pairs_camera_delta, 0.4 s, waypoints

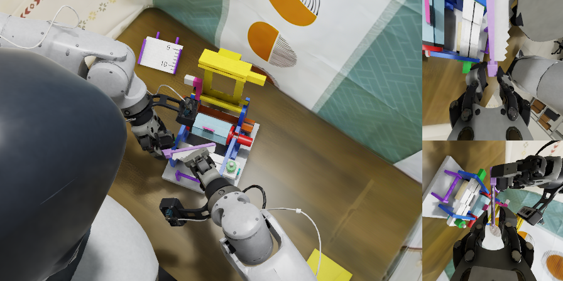R -34 41 932, -41 -51 76, -33 -69 -65, 24. L -115 28 977, 32 68 66, -8 71 -70, 19. Camera 1105, 0 -33 -94

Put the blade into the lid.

R: position x=+0 y=+0 z=+0 rotation rx=+0.2 ry=-0.2 rz=+0.1 grip=-1 | L: position x=+5 y=+6 z=-5 rotation rx=-0.3 ry=+0.2 rz=+0.0 grip=-19
